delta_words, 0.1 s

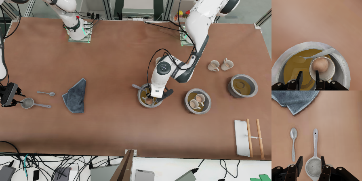R -731 848 232, 12 99 1, -14 3 -99, 42. L 130 925 279, 0 99 -11, -83 -7 -56, 30. Camera 1037, 0 95 32, 100 0 0

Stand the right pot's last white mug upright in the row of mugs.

R right 0 open 1 L left 1 down 32 near 2 ccw 3 close 1
